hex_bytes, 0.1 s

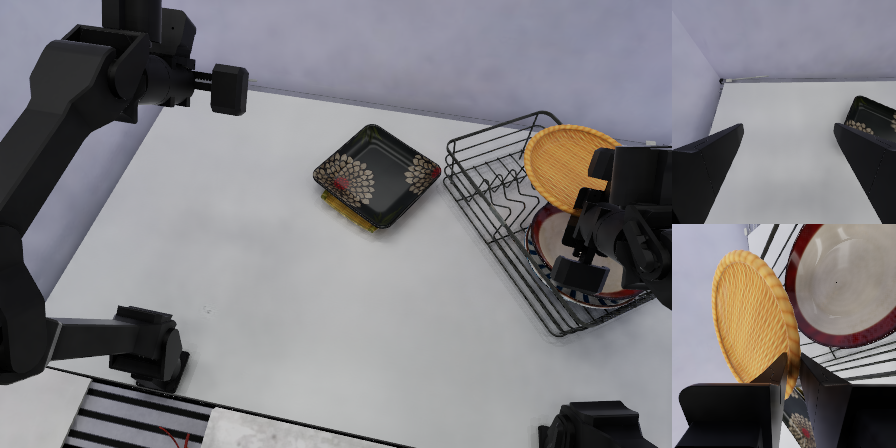R 357 516 359, 19 69 70, -20 72 -66, 7. L -199 426 527, 15 64 75, 98 1 -20, 86. Camera 709, 0 84 55, 100 -1 0

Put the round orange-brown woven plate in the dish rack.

8AB86E7CC808860869FFF800800800800800800000
